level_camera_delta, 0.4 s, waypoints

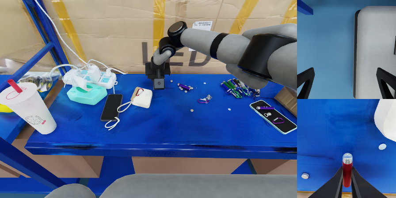R 32 430 530, -1 98 17, -100 -1 -2, 11. L -228 834 11, 1 96 28, 100 -1 -1, 89. Base. Camera 459, -1 71 70, 100 1 0

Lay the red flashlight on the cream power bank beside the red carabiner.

R463452441509535500495 L500500500500500500499 B500500500
